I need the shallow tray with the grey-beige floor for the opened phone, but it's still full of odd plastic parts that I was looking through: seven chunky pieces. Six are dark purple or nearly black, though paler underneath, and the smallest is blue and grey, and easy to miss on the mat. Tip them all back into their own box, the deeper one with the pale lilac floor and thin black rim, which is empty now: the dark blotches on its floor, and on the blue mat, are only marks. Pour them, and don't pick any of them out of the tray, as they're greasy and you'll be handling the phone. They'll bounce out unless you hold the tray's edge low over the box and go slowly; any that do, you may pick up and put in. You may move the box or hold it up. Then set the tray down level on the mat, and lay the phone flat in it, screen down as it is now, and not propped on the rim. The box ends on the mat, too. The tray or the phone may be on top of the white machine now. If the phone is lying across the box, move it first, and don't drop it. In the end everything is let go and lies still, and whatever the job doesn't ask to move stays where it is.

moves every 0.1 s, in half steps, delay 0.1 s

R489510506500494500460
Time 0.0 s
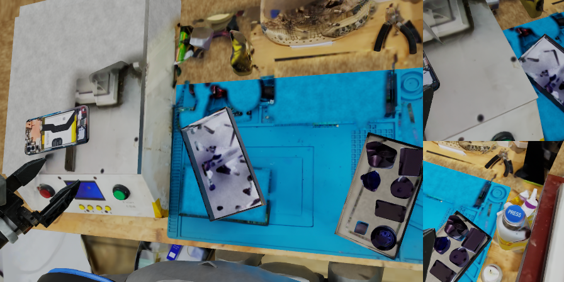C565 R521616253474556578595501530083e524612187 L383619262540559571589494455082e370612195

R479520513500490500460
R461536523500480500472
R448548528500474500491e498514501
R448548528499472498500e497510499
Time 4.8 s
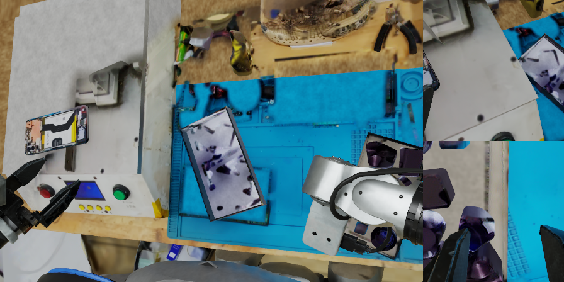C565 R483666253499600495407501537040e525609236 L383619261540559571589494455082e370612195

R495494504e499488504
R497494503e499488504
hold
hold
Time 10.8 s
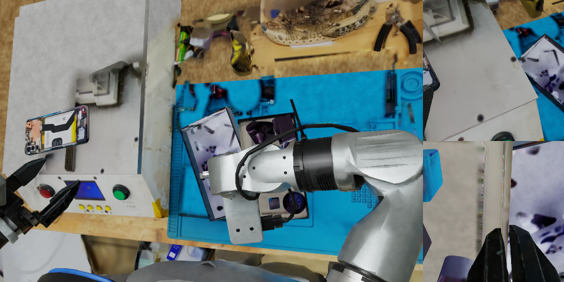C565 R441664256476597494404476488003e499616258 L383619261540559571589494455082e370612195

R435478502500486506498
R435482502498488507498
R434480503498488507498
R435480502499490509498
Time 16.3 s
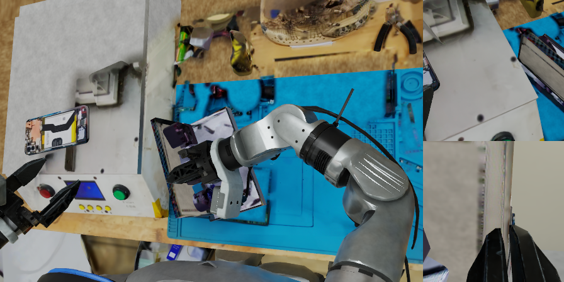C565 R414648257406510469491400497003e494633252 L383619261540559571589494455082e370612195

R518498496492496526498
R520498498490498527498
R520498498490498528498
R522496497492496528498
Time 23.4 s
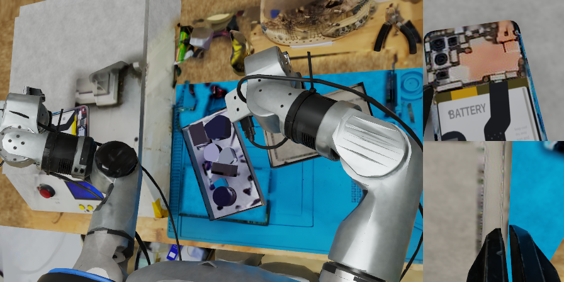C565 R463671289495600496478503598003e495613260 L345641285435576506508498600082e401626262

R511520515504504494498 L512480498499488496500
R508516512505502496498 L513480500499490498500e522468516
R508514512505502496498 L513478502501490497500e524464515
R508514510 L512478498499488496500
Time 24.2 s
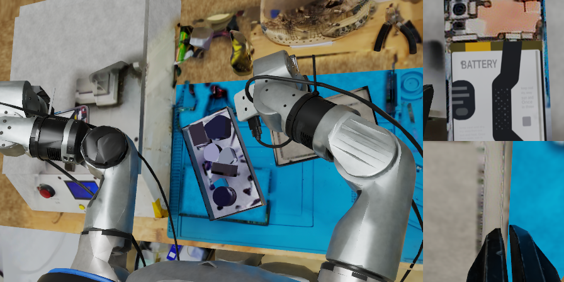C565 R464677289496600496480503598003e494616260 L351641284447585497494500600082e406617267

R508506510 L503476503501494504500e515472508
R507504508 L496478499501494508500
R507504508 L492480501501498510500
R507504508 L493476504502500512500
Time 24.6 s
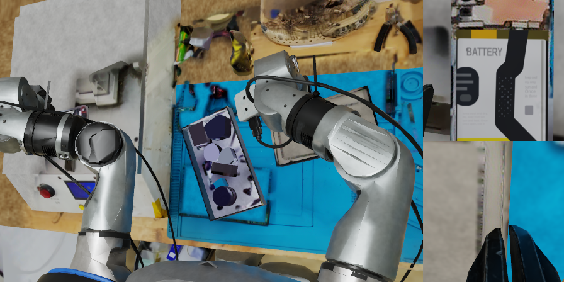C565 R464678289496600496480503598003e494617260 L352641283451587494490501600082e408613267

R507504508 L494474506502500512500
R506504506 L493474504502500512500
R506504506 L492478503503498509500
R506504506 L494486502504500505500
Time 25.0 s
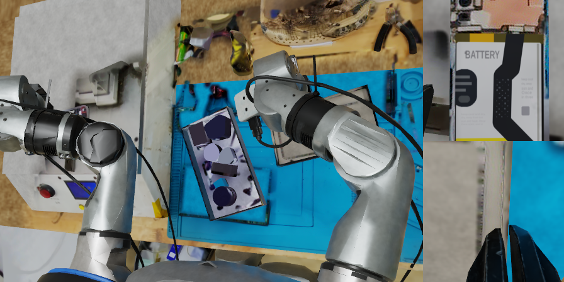C565 R464678289497600497479503598003e494617260 L352639284447585495491501600082e408613268

R506504506 L499492503
R506504506 L499496503
R506504506
R506504506
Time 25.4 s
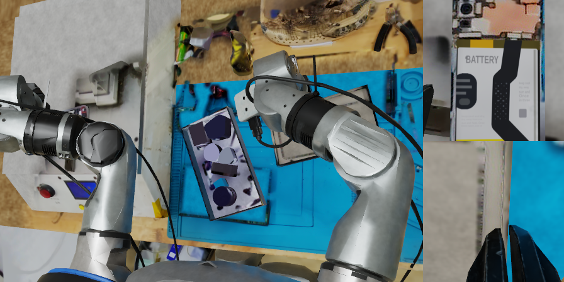C565 R464678289497600497479503598003e493617260 L351638284447584496491499600082e408613268

R506504506
R506504506
R506504506504502499516
R506504506504502499516
R506502504501502497511
R508502497
R505502496
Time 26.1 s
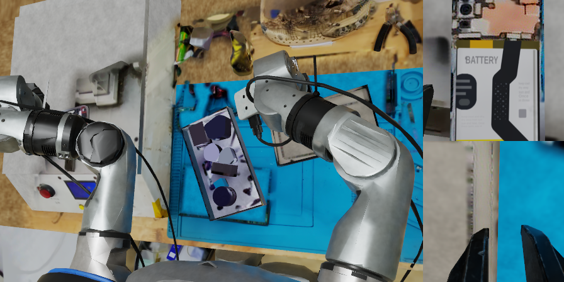C565 R464678291496600499479500598017e493617260 L351638284447584496491499600082e408613268

R505502496
R506502498
R506502498
R504502499
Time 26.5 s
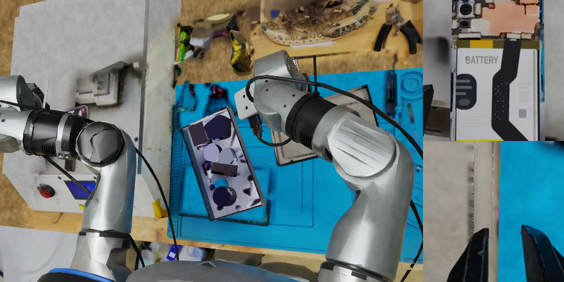C565 R464678291497600499479500598017e493617260 L351638284447584496491499600082e408613268

R503494497
R501486497
R501466496499500503500
R495446497500498506500
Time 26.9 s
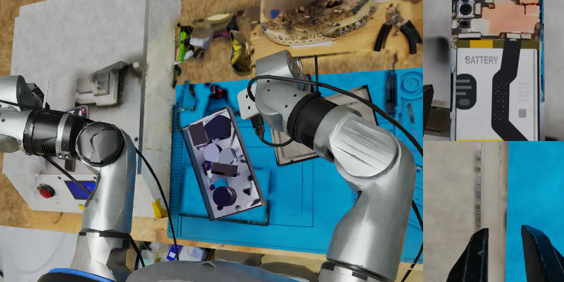C565 R466678290499600497481503598018e495616260 L351638284447584496491499600082e408613268

R503430491501500515540 L502506499e509492503
R513424481499502523540 L502510499e511494503
R506444487501500521540 L501510491
R504450480502498525531 L499514490496498501500
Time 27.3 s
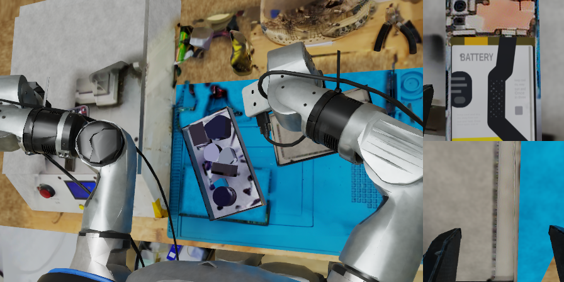C565 R471667287491600496485502599064e504611257 L352639284447585497492499600082e409613268

R518450473501502529518 L501520491
R529446472502504531506 L502522493
R520442472503502535500 L502520493
R522440472504502537500 L501520496500500500500
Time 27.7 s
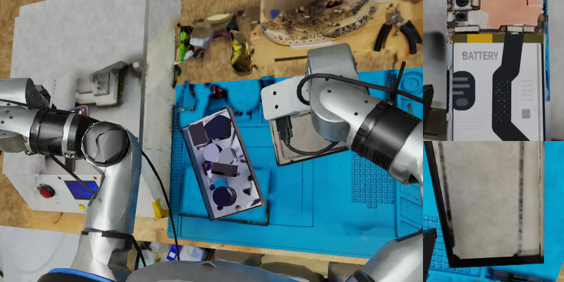C565 R478661281477597495489503599082e516608249 L352642284446584496492500600082e410615268

R523440475505502534500 L501520496
R523438475505502534500 L501518497
R527436474506502536500 L501518497
R528438476505504534500 L499516498
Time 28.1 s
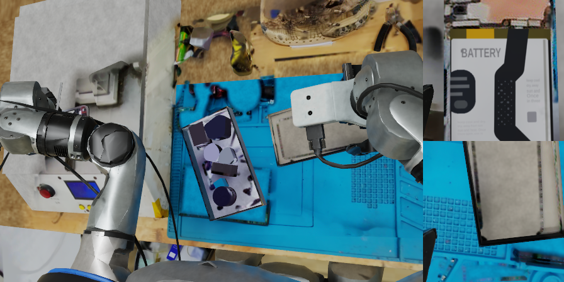C565 R487653275460592496495503600082e524605238 L352645283446584496493500600082e410617267

R519442481506502532500 L499512498
R513448489507502527500 L499508498
R512456492508502523500 L501508497
R509462495506500519500 L499506496
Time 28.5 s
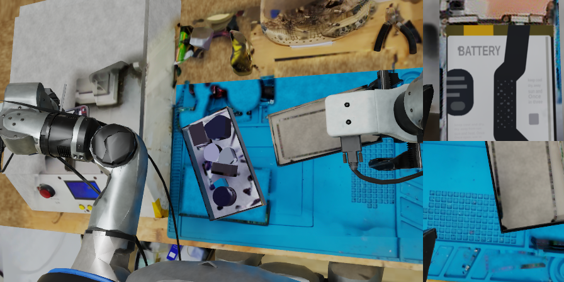C565 R492646271448585497498502600082e528601228 L352646283446584496493500600082e410618267

R508468497508500516500 L499506496
R504472501507500515500 L499504496
R504474501506502511500 L499504496e504494501
R503474503506502511500 L499504496
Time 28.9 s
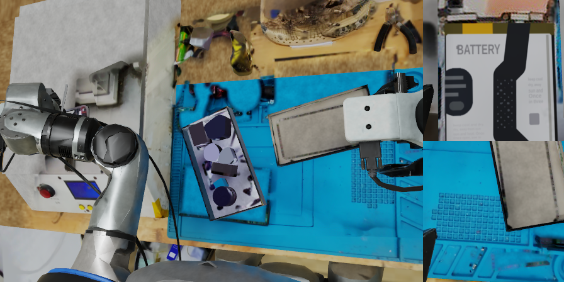C565 R494643269442582498498502600082e529599225 L352646284447584498494498600082e410618267

R505476503505502509500 L499504492
R505478503505502509500
R504478501505502509500
R501482504507502508500
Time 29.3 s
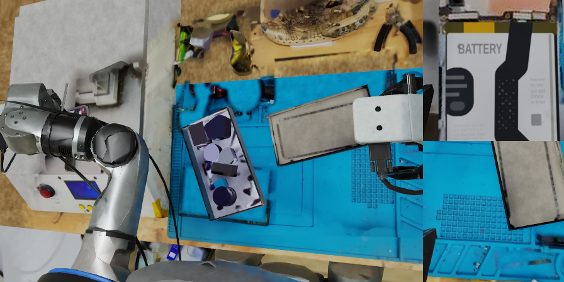C565 R495642268440580498499502600082e529598224 L352647283446584496492499600082e411617267

R498484507506500506500
R496486508506500504500
R497486509505502503500
R494486508505500503500
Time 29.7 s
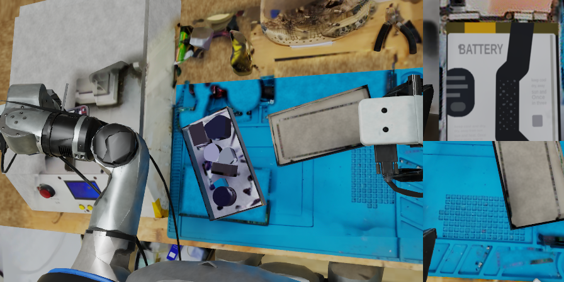C565 R496642268439579498499502600082e529598223 L352647283446584496492500600082e411618267

R494486508506500504500
R496488506505500503500
R497492505
R501496502
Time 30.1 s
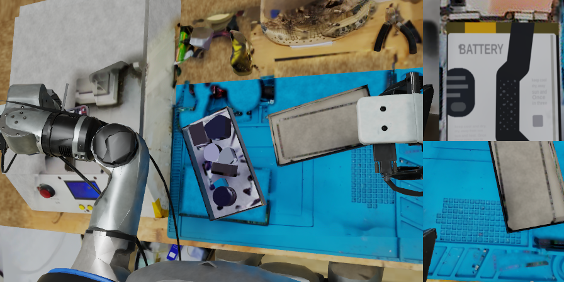C565 R495640269438578499499500600082e529597223 L352647283446584496492500600082e411618267

hold
hold
hold
hold
L500500500500500500460
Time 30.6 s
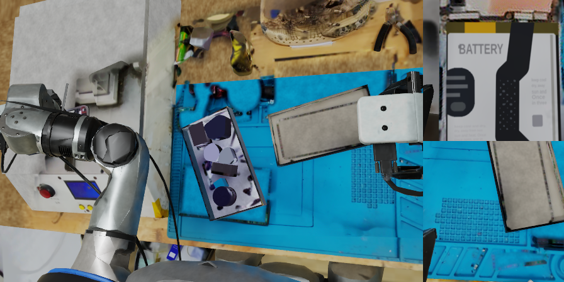C565 R495640269438578500499500600082e529597223 L352647283446584496492500600082e411617267

L500500500500500500460
L500500500500500500460
L500500500500500500460
L500500500500500500460
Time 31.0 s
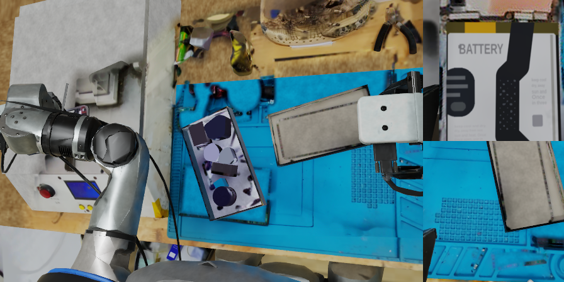C565 R495640269438578500499500600082e529597223 L352647283446584496492500600073e411617267

L500492500
L500484500
L501464502
L498448501498502501490
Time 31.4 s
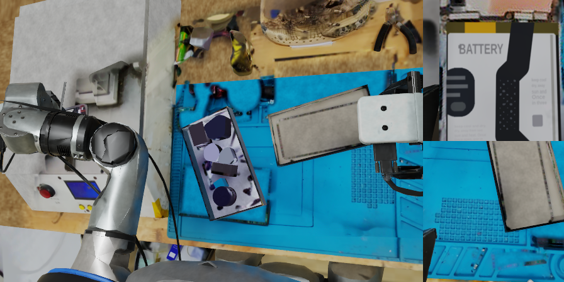C565 R495640269438578500499500600082e529597223 L353645283447585497492499600073e411615268

L509446516498512501490
L523454530499520503490
L539470548499528503490
L547480558499534503490
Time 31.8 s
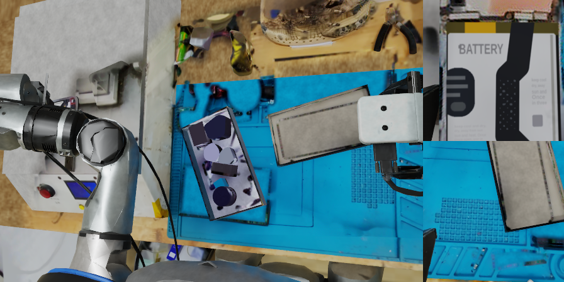C565 R495640269438578500500500600082e529597223 L356636288447585502501498600073e412610268

L537488549501528502490
L538488553503530503490
L545488561505534503490
L544488557505532503490
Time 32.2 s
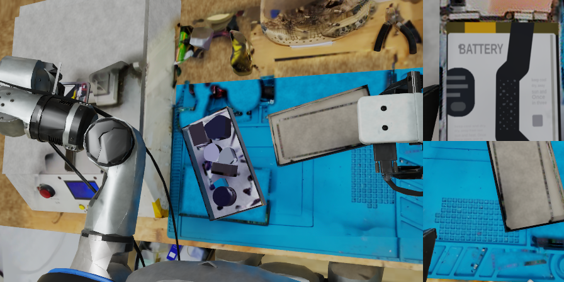C565 R495640269438578500500500600082e529597223 L364635297447584511519499598073e416609268

L546490556505532503490
L552490561505536503490
L545492553504532501490
L547492552504532501490
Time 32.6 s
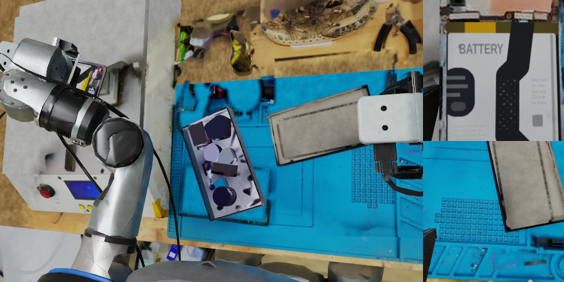C565 R495640269438578500500500600082e529597223 L371635305449584521535497594073e418609268

L554496556507536502490
L550496549507530502490
L550496549507532502490
L555498551507534502490
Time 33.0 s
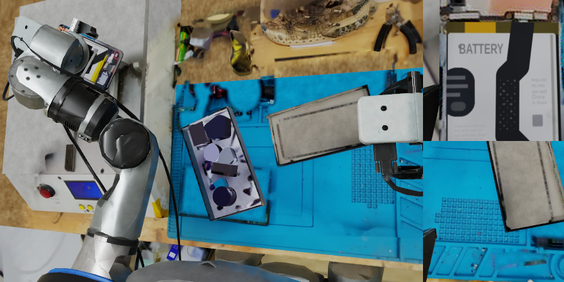C565 R495640269438578500500500600082e529597223 L379635313454582533551495586073e420609268

L548500543506530500490
L552502544506532500490
L557502546507538502490
L546502537507530502490
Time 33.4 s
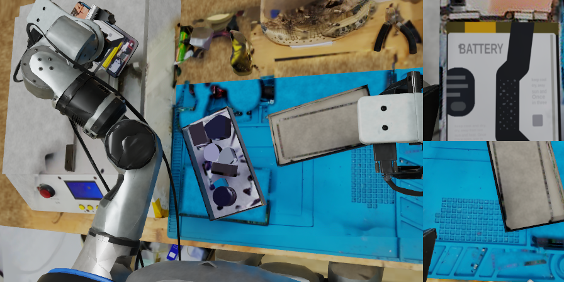C565 R495640269438578500500500600082e529597223 L388636321461581545569493572073e421611268

L551504534507532502490
L558504536509536501490e509510497
L571508542511546503490e508514497
L568508539509546503490
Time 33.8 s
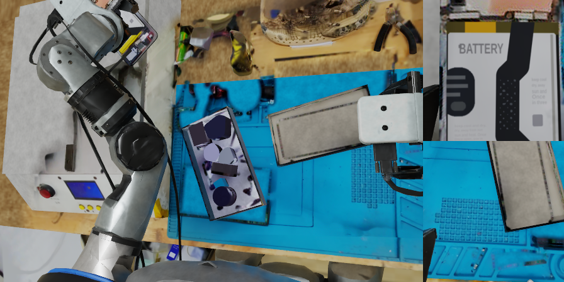C565 R495640269438578500500500600082e529597223 L399638328472578556583490554073e422614267

L564510534510544505490
L567508531511544503490
L568506522513546502490
L568504515513548500490
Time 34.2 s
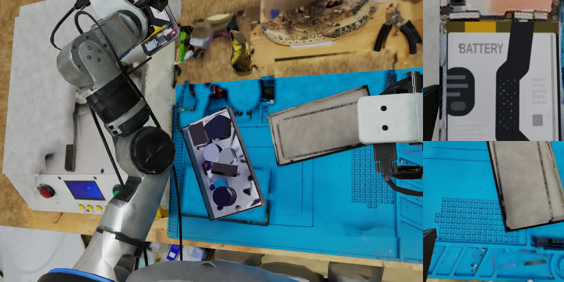C565 R495640269438578500500500600082e529597223 L408641332484575564594492533073e421618267

L564500508513546500490
L563498507513544502490
L566500501513546500490
L565500498513546500490
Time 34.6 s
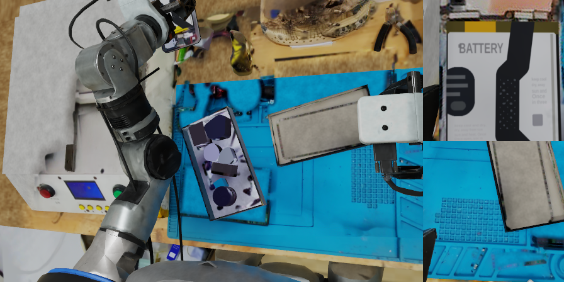C565 R495640269438578500500500600082e529597223 L421645332504572569600493502073e418624265

L564500489513546500490
L566500483512546498490
L565498472510546499490
L565498466510544499490
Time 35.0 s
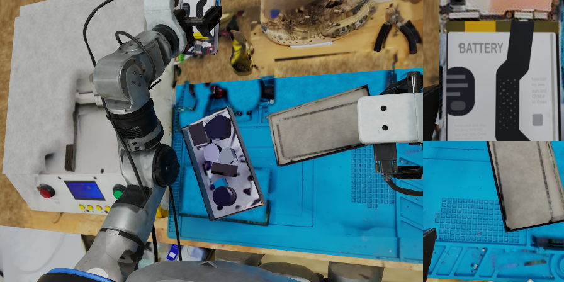C565 R495640269438578500500500600082e529597223 L430648329520570568597495477073e415629263

L565500462508544497490
L565500460508544497490
L561500457506542498490
L562500452506542498490
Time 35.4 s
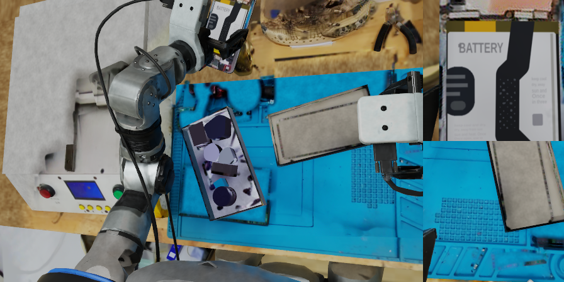C565 R495640269438578500500500600082e529597223 L441652321536570561587498450073e411633261

L542492469507528496490
L541494465505526496490
L544496460503528495490
L541496459503526495490e484502497
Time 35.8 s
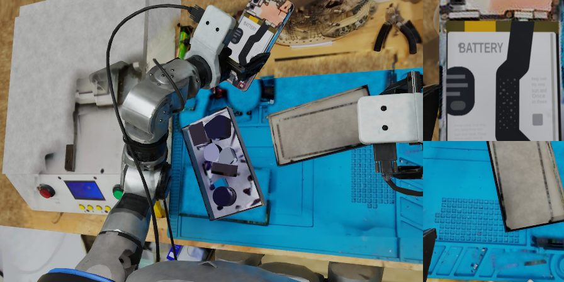C565 R495640269438578500500500600082e529597223 L451655311548572551572500431073e409635259

L543498457501526497490
L549500452501528496490
L547498457501526496490
L544498456501524496490
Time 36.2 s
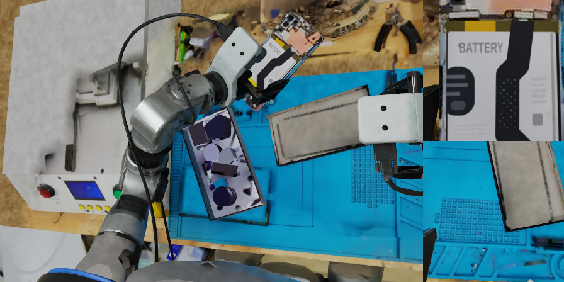C565 R495640269438578500500500600082e529597223 L458658303554574541560501420073e408636258

L546496449500526494490
L544496450500526494490
L543498446498526494490
L543498446499524496490
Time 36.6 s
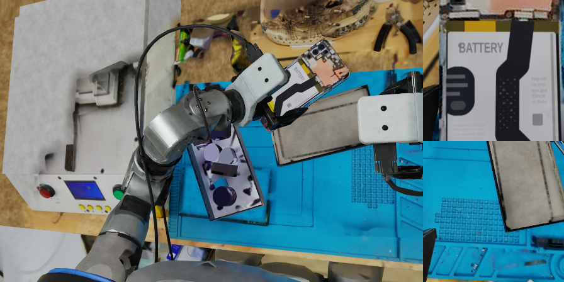C565 R495640269438578500500500600082e529597223 L466661291558576528543501410073e409637258

L544498443498524494490
L529494465500514494490e501498502
L525492473500510494490e499494504
L529490472497510492490
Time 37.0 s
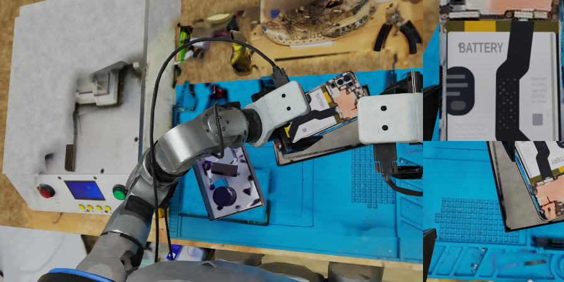C565 R495640269438578500500500600082e529597223 L471664282560578519530501405073e411638257

L531488473497510492490
L525488481499508492490
L520486489499506492490
L519482494501504491490
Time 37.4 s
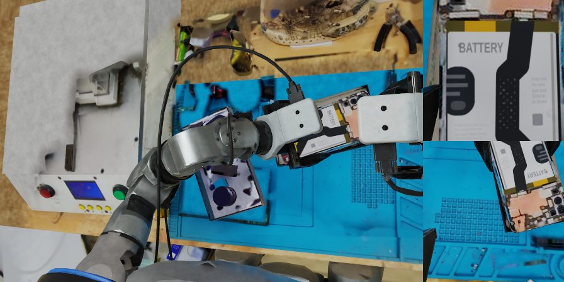C565 R495640269438578500500500600082e529597223 L474666276560579512522499402073e412638258

L520478496501502489490
L518478498501500489490e497488509
L516480499501500489490e495486510
L518482496497500491490
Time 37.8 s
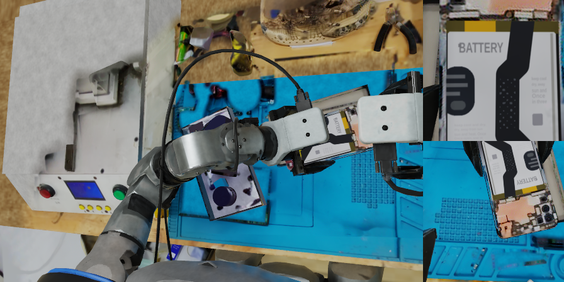C565 R495640269438578500500500600082e529597223 L476666273560579511518500402073e412637258

L518482498497500491490
L515478506499498490490
L512478511501496489490
L511476513501494489490
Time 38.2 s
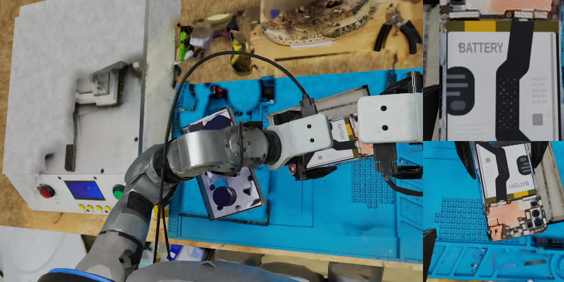C565 R495640269438578500500500600082e529597223 L477667271560580508515499401073e412636259

L511476513501494489490e496492506
L511476513501494489490e496492506
L510476511498494488490
L508482510499496492490
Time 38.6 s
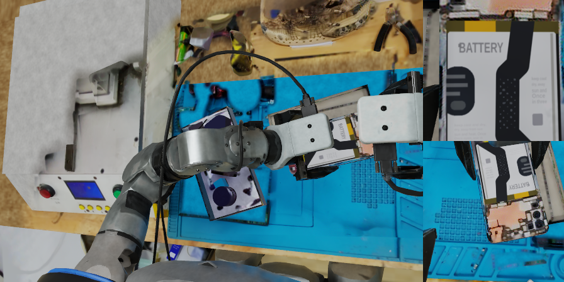C565 R495640269438578500500500600082e529597223 L477666272561579508515498401073e412635259

L505486509500496494490
L502494506
L501496504
hold
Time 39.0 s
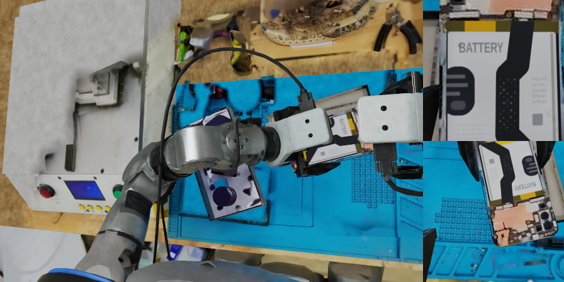C565 R495640269438578500500500600082e529597223 L478664273563577509517498401073e412635259

hold
hold
L496504506
L493508511
